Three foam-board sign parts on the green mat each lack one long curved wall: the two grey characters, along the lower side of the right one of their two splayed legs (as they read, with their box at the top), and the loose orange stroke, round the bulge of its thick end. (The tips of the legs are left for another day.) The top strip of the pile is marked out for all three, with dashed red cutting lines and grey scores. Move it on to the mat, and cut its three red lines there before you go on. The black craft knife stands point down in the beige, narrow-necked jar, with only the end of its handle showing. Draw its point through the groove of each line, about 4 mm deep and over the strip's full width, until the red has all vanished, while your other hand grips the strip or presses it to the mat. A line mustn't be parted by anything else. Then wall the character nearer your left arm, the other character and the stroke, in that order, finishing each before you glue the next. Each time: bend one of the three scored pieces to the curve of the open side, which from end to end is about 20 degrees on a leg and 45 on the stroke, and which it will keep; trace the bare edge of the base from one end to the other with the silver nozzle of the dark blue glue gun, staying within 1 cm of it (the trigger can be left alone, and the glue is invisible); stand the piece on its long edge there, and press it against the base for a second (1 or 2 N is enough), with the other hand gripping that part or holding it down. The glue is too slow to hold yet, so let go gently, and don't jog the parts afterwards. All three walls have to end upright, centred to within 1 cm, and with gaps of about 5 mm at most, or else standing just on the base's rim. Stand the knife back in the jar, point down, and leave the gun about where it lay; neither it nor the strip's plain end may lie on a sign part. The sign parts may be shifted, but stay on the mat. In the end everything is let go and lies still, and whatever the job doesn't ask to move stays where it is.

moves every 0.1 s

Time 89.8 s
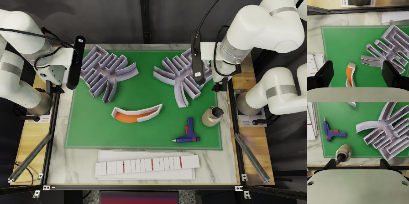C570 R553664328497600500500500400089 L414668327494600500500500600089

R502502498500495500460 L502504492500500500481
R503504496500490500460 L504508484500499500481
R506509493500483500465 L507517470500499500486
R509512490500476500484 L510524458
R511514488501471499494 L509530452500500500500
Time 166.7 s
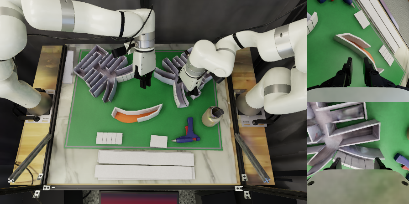C570 R530720341490599494454501589070 L484700337501577437442449437021

R444501462501508498500 L442476484482471515500
R442500462501508498500 L442476484482470515500
R441499461501509498500 L445478485484472514500
R441499461501509499500 L448480485485474513500
R440500461500509499500 L461486489489481509500
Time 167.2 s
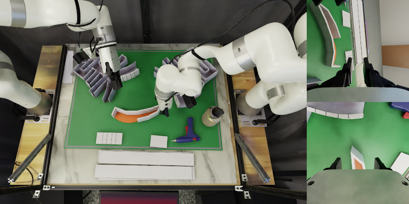C570 R502721319495600497472502596070 L458688328522557421494420440021

R440500461500510498500 L473491493494489505500
R439499461501509499500 L487496496497495503500
R438498460501509500500 L496499499
R439498460500509499500
R438498459500509500500
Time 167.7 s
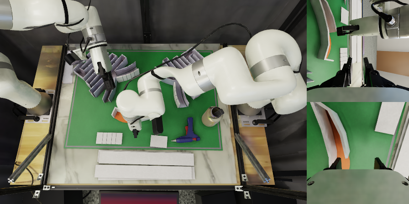C570 R473723298500600499491501600070 L453686327526555421501418443021

R442502463500509500500
R448506466500508500500
R465511479500505501500
R480513489
R492507497
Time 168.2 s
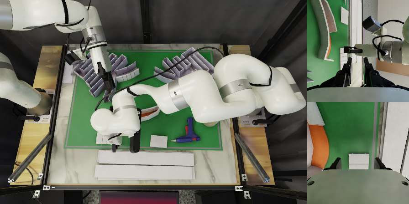C570 R457729287501600499501501600070 L453686327526555420501418443021

R497501499
R497497499
R498498499
R498498500
R498498500
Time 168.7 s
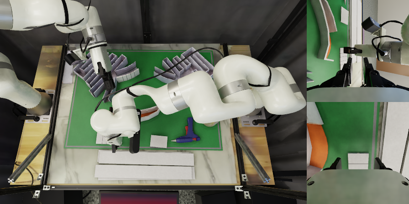C570 R456729286501600499501501600070 L453686327526555420501418443021

R499498500
hold
hold
R499506500
R499512500
R500521500
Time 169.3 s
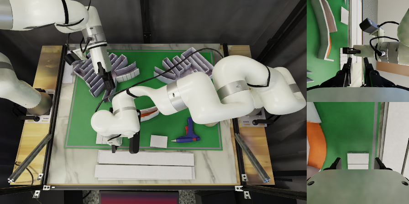C570 R456731286501600499501501600070 L453686327526555420501418443021

R500525499
R502522500
R502515500
R500506500
R500502500
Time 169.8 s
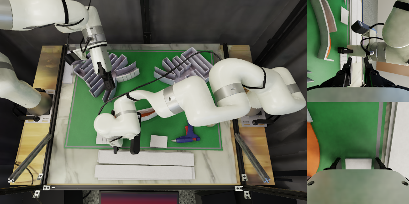C570 R456740286501600499501501600070 L453686327526555420501418443021

hold
hold
hold
R500500499500500501472 L500500500500500500510
R500500499500500501472 L500500500500500500510
R502500500501500500480 L500500500500500500507
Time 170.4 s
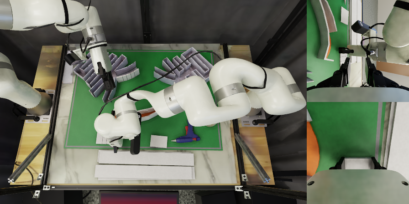C570 R456740286500600500501500600054 L453686327526555420501418443030

R501500500500500500488
R500500499500500500488
R499500501500501500488
hold
R500491500 L503501498
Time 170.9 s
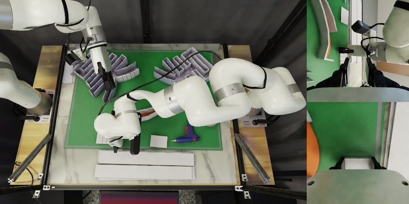C570 R456740286501600499501501600054 L453686327526555420501418443031

R501482500 L505502496500501501500
R507464504504500501490 L509503493500502502500
R515452508508500500490 L513504492500503502500
R528452513514499500490 L518505489500504502500
R540459520519499500490 L521506487501505503500
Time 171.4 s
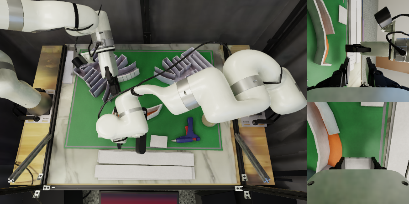C570 R465720292500598517501483598054 L459688322519556419502417444031

R549465520520500499490 L522507486501505503500
R549466522521500499490 L522507487500505503500
R547469521520499499490 L519506489500504502500
R544470520519500499490 L516505491500503502500
R533479514514500499490 L511503493500503501500
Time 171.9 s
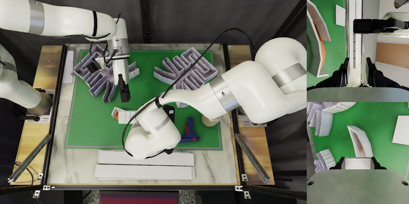C570 R488702303500585553500447585054 L468692316510556418501418443031

R520487508508499500490 L508502495
R510494505504500499490 L504500498
R503498501
hold
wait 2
L502504495
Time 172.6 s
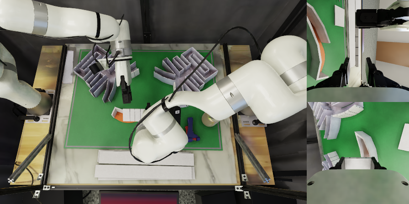C570 R492700305501582557499443582054 L470692315509556418501418443031

L502508489
L500514483
L501517479
L500514481
L499510486
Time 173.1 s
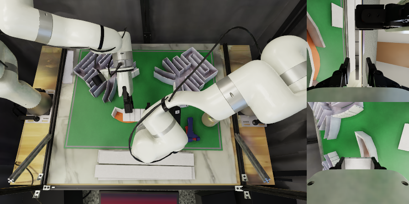C570 R492700305501582557500443582054 L471698307510557418500418443031

L499505493
L499503498
hold
hold
hold
hold
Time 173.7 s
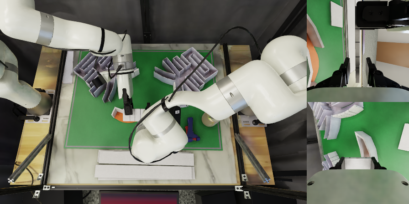C570 R492700305501582557500443582054 L471699305509556418501418443031

L500500500499500500469
L500500500499500500469
L500500500500500501480
L500499500500500500494
L500499500500501500494
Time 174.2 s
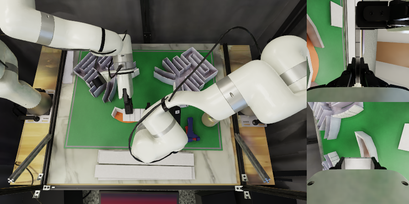C570 R492700305501582557500443582055 L471699305509556418501417444007

L500500500500500500494
R500501500500498504490 L500501501500503496494
R500502501500496507490 L500501501500505493494
R501501502500493510490 L502501502500507489494
R501502503501491512490 L501502502499509486494
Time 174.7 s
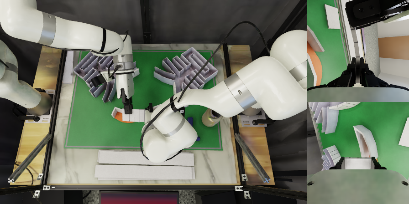C570 R491701305486581557500443582055 L470700306508555417483418445007

R503502504501491511490 L502502503499508487494
R502503503500492511490 L503502503500508488494
R502502503500494508490 L502501502500506491494
R503502503500496506490 L502501501500504494494
R502501501500498503490 L501500501500502497494
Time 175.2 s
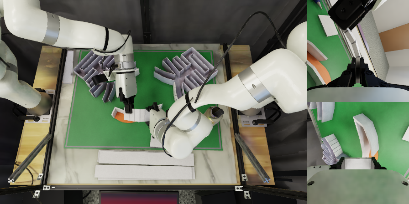C570 R492702306466577554500443582055 L471701307508553416463423448007

R502500501
hold
hold
R500500500500500500514
R500500500500500500510
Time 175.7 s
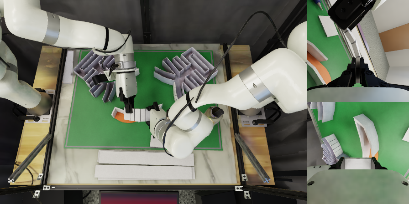C570 R492701306466577554500443582059 L472701307508553416463423448007

R503494495500500500507
R506487491
R510483487498504501500
R515484485496508502500
R520498489492515503500 L495502505504501500494
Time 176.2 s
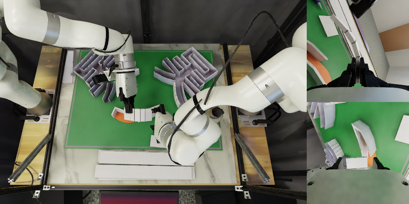C570 R498697301471579553510447584063 L471702307508554416463424447007

R525511495488523504500 L490503509507501499494
R530519498487528503500 L481504518512500499494
R533520498485532503500 L471506526517501499494
R534521498485532504500 L465506530521502498494
R534521498485532504500 L462507533523501498494
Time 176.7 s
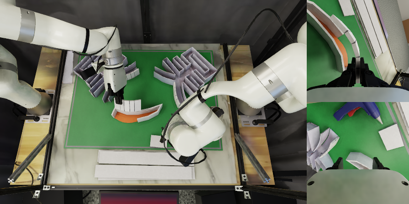C570 R516707298492592539562474574063 L457706321507577437460444427007

R536522499485532503500 L460507533523501498494
R536522499485532504500 L460508534523502499494
R536522499485532504500 L460508534523502499494
R537523500485532503500 L460507534523501498494
R535525500486529503500 L463507529521502498494
